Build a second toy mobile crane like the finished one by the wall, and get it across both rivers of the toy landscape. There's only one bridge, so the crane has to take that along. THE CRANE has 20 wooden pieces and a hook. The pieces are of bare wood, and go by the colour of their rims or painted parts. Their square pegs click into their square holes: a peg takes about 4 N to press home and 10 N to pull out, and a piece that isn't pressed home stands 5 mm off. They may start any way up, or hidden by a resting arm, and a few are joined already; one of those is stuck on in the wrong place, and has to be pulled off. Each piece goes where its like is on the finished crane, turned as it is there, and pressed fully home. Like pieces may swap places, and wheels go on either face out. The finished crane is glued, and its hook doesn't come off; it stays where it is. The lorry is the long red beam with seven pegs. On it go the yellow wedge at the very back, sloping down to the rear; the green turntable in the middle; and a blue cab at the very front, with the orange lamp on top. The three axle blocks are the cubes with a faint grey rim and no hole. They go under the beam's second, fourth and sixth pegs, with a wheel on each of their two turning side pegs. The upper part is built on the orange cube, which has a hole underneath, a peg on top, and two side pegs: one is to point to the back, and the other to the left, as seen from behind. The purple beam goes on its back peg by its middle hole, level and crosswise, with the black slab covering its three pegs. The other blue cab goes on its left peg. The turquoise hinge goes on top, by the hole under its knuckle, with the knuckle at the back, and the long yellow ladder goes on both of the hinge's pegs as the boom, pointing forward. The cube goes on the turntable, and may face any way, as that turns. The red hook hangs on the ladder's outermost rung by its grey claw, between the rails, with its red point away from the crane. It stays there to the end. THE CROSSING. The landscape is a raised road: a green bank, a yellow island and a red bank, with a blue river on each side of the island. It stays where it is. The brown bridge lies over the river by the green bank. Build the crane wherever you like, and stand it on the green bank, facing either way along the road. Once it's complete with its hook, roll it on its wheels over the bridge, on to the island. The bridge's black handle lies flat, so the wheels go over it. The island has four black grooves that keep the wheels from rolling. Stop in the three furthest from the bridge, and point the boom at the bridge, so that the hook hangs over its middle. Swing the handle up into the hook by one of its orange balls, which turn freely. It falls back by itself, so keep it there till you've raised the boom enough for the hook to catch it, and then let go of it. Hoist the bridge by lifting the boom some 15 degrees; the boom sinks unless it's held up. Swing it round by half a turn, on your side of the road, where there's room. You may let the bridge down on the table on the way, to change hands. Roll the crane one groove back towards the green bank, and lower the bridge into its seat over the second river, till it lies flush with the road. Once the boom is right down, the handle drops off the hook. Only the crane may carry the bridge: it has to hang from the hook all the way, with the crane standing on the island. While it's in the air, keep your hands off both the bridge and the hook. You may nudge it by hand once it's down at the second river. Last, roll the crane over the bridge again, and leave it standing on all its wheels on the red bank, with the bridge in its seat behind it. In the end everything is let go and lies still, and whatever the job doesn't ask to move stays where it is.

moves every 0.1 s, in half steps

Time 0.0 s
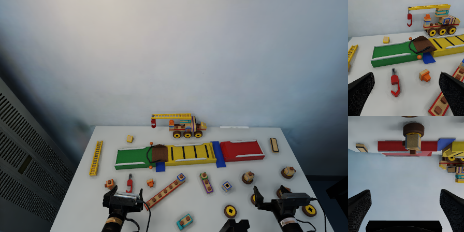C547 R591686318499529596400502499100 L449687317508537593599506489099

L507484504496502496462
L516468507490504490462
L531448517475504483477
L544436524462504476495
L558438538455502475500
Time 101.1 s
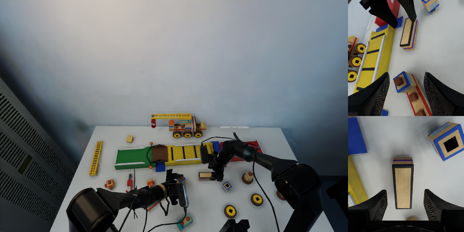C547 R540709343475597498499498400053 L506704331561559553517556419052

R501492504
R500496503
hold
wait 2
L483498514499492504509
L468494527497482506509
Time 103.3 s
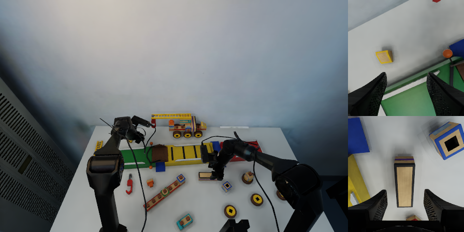C547 R540709343475597498499498400053 L439701392500594534592514463061

L422554575477478477500
L439546552483484480500
L456534533487490484500
L480512514493496490500
L497496506497500494500
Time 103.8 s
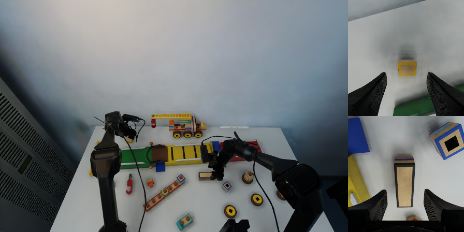C547 R540709343475597498499498400053 L427711402505597525596502473061

L506488500
L506488500
L507488499
L506488500
L506488500
L506488500
L506490497
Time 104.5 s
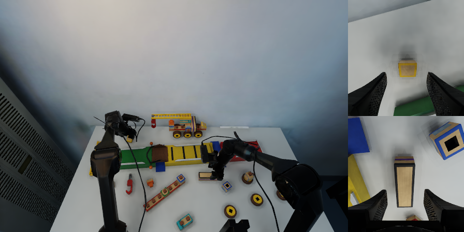C547 R540709343475597498499498400053 L427711402506597525596501473061

L506490497
L504492499
L504490499
L503490500
L503492500
L503490500
L504492499
L504492499
L503492500
L503492500
L504492499
L504492499
L504492499
L504492499
L504492499
L504492499
L503492500
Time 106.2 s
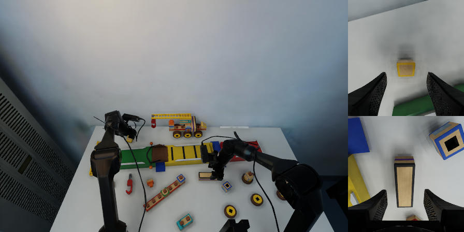C547 R540709343475597498499498400053 L428711402507597524596500473061

L501492501
L501492501
L500494500
L500496500
L500496500
L499502501500498500500
L497510503
L497524506500494500500
L497532508500494500500
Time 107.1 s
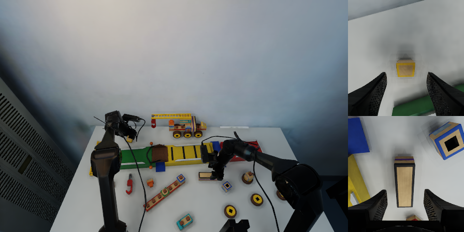C547 R540709343475597498499498400053 L428712402507597524596500473061

L497534511501492501500
L499530510
L500526508
L500524506
L500524506
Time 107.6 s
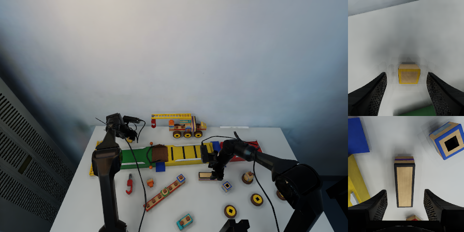C547 R540709343475597498499498400053 L427717403506597525597500476061

L501520504
L503520506
L503520506
L503514506
L501510504
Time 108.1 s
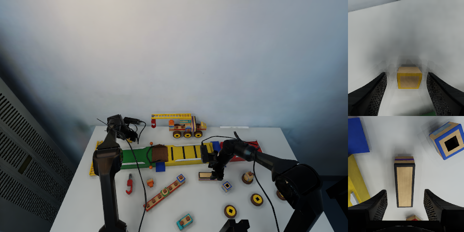C547 R540709343475597498499498400053 L427720404506597524597500476061

L501506504501500501460
L501504504501500501460
L501504504501500501460
L501504504501500501470
L501504504501500501470
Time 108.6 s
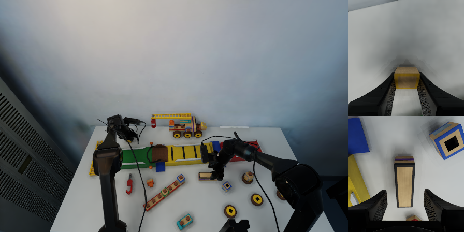C547 R540709343475597498499498400053 L427720404506597524597500476030

L501504504501500501470
L501504504
L500502503
L500502503
L500502503
L500502503
L500502503
L500504503
hold
L500496503
L499490501
L506466497
L511442491500502500490
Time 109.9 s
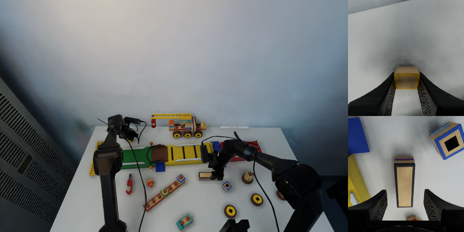C547 R540709343475597498499498400053 L428720404506597525597500476030

L541422465499512499490
L568408440500520500490
L589414411499526499490
L599428395499530499490
L594442385499530499490
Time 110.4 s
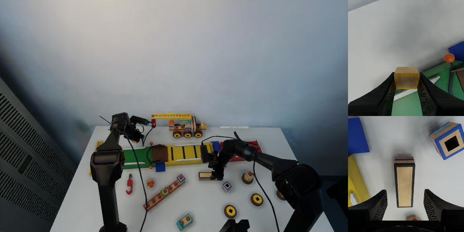C547 R540709343475597498499498400053 L441705392508597523594500465030

L587448381500530497490
L579458373500528497490
L573466367503528497490
L565476361503528497490
L556484358501528499490
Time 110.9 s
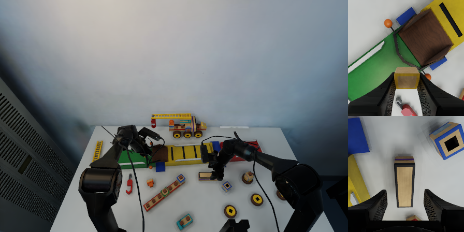C547 R540709343475597498499498400053 L459698363513597520583500445030

L546496354501528499490
L539504350500526497490
L529514349500526497490
L522522350500526497490
L515532351501526499490
